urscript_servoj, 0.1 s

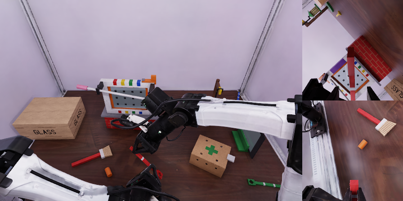R joints 60 106 88 -38 -25 -1, 179 41 173, -9 65 -75, 91 -25 -33, 9. L joints -95 111 68 -22 -71 66, 130 0 129, 93 -21 -29, -8 67 -73, 38. Camera -158 -20 663, 77 2 -64, 2 -100 -1
servoj([1.0395, 1.8501, 1.5437, -0.6716, -0.4296, -0.0177]) # right
rq_move(230) # right
servoj([-1.6508, 1.9402, 1.1864, -0.3861, -1.2410, 1.1477]) # left
rq_move(152) # left

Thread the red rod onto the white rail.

rq_move(255) # right
servoj([-1.6241, 1.9383, 1.1637, -0.2926, -1.2004, 1.2064]) # left
rq_move(151) # left
